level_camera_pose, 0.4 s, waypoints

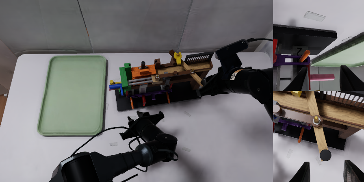R 221 579 296, -21 86 46, 91 0 41, 35. L -7 774 242, -40 68 62, -87 -5 -50, 33. Camera 864, 0 91 41, 100 0 0
R555645324479586546591500541035 L498693310460568562413495450033

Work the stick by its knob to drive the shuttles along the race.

R555645324479587546591500541036 L534699328486550586401500484034
